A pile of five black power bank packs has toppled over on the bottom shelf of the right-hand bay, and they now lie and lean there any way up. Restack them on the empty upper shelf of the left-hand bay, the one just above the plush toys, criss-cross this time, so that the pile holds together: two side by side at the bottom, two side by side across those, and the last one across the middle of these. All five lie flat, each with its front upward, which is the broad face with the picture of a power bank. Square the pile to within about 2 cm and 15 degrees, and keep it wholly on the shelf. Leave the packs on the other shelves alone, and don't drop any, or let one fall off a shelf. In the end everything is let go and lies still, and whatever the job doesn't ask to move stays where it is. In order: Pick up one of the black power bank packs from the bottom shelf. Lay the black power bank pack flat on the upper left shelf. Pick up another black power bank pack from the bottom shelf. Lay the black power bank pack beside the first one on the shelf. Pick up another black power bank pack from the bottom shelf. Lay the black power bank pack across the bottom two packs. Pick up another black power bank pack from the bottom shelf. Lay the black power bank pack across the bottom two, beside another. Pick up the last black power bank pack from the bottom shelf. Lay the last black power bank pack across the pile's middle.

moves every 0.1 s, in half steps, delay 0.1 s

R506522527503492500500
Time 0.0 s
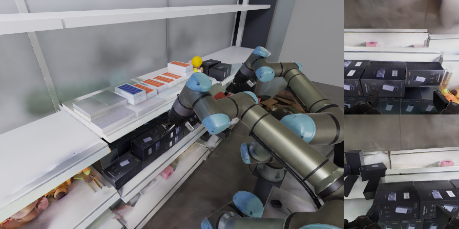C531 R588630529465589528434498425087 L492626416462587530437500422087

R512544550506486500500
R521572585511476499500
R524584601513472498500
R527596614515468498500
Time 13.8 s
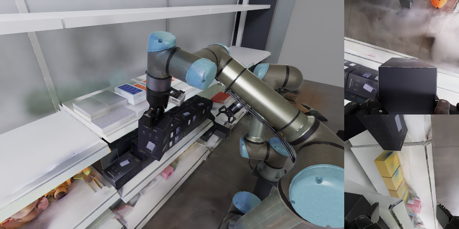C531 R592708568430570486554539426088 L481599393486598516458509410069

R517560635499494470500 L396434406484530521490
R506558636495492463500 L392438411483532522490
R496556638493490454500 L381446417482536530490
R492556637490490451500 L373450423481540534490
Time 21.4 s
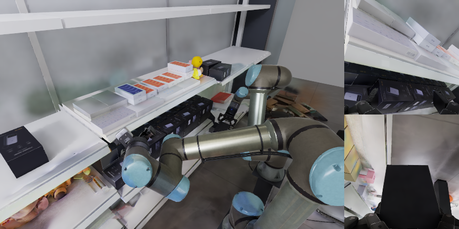C531 R593708541451558435585514449072 L468621407485535592579447533087

R429426387482502508490 L624556583493554542500
R429426387481502507490 L624556583494554540500
R429424387479504506490 L626556581494554540500
R430422388476504506490 L627552582494558537500
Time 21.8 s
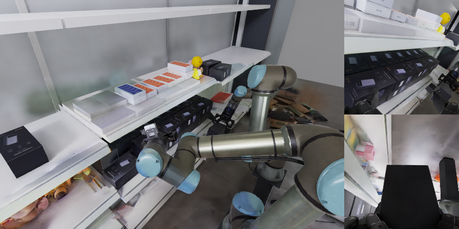C531 R578693518447545428583512446072 L494633424511539591597475499087

R432422387476504506490 L629550581492560536500
R435424389476502506490 L629544581493562529500
R435424389476502503490 L630540579493564526500
R443432404479502503490 L620536576494560522500
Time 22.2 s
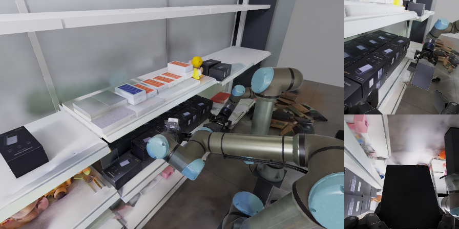C531 R565678497444532423582506443072 L518641439537547580592493462087

R451440417482504503490 L611534574496554520500
R467458444487502502490 L575532558498530511500
R475470459489502501490 L547532547499512504500
R487486481 L517520523
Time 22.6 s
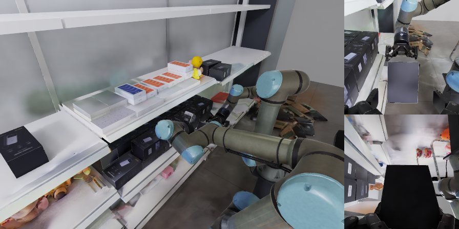C531 R558670485443524421581501441072 L533647450550552569581501441087

R494494492 L508508509
hold
hold
hold
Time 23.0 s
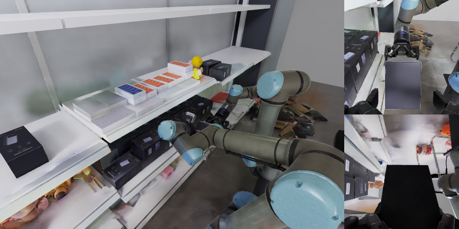C531 R557669483443522421581500441072 L534648452550553569581500441087

hold
L510514519501500498500
L519528538503498497500
L535544554
L538544557503500497500
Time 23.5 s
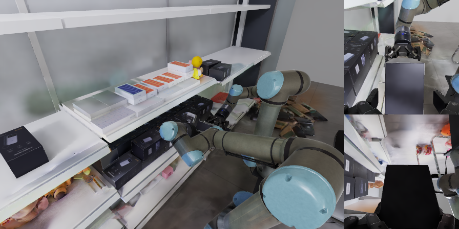C531 R557669483443522421581500441072 L537652457550551570581500442087

L536538550
L528530538
L515516519500500500460
L505508507500500500460
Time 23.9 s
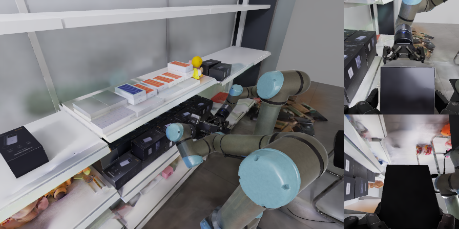C531 R557669483443522421581500441072 L543658465551550570581500441087

L498502499500500500460
R500498500500500500460 L498502499500500500460
R500498500500500500460 L501502498498500499460
R500498500500500500460 L503502500498500499460
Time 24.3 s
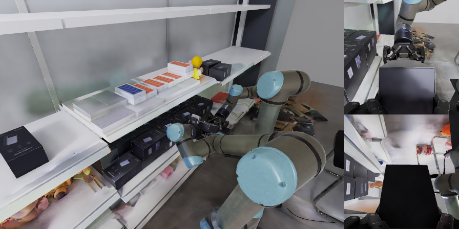C531 R557669484443523421581500441070 L542658465550550571581500442069

R500500500500500500460 L503502500498500499460
hold
hold
R500500500500500500519
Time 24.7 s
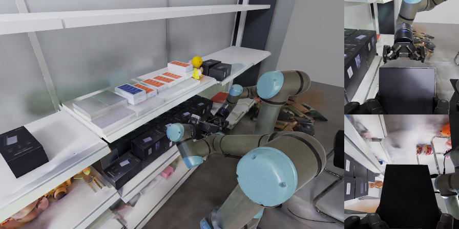C531 R557669484443523421581500441069 L542658465550550570581500442069

R500500500500500500519
R501500498500500500519
R501500498500500500515
hold
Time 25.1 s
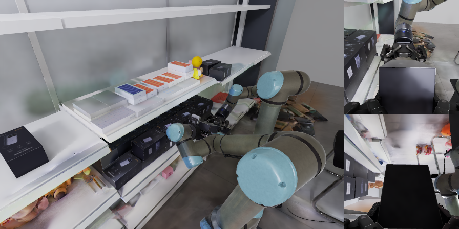C531 R557669483443523421581500441088 L543658465551550570581500442069

hold
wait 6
R517492526 L484482478
R537486551 L470464458503498500490
R556498594505510494500 L461412447515484495490
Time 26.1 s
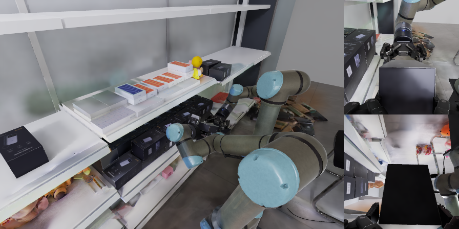C531 R559668486443523421581500441088 L541657462551550570581499442069

R560514614512518486500 L466378451526470486490
R557542630518532476500 L469352454533462481490
R551556630519540472500 L471354454534462479490
R547570632522546469500 L472354456534460479490
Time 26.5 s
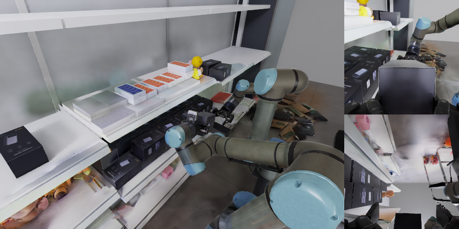C531 R571674509434537435569497428088 L534631453538531587592500460069

R544570632524546470500 L472354456534460479490
R542572630522546469500 L460356454531460477490
R542572630518548470500 L449358452530462478490
R540572631514550472500 L429368451527464476490
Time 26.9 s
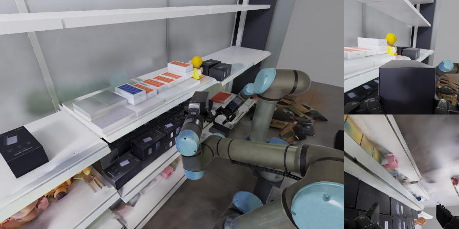C531 R579687534428559463544497410088 L527605444517507598598491483069

R538574632510552477500 L417376449524464476490
R534574631506554481500 L400392447518468473490
R534574631502554483500 L392400447515470474490
R528572631498556487500 L379414447512474474490
